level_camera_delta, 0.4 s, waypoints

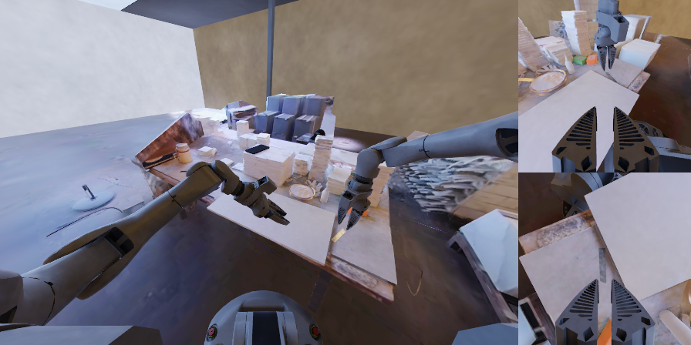R 388 565 502, -1 100 0, -58 -1 81, 30. L 106 493 471, 72 68 10, 14 0 -99, 38. Base. Camera 610, 0 51 86, 100 0 0

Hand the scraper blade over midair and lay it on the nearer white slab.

R496518494499499499501 L500500500500500500501 B500500500
